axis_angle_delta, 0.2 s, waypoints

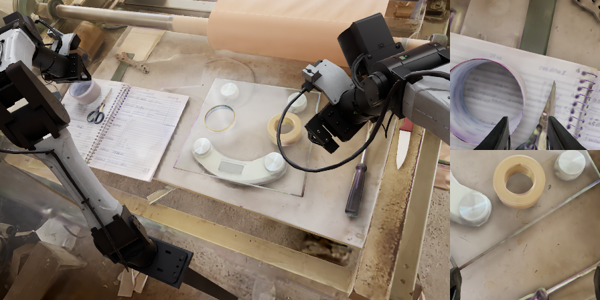R 339 -12 167, 23 45 -86, 90 -44 1, 98. L 373 694 132, 40 14 -91, 30 -95 -1, 28. Camera -34 -70 695, 41 38 -83, 36 -90 -23

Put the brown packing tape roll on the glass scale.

right position: 0.0 0.0 0.0; rotation: -0.19 0.31 -0.93 0.9; gripper: 9.8
left position: 0.9 0.4 -3.0; rotation: 0.70 0.61 -0.36 0.8; gripper: 2.8
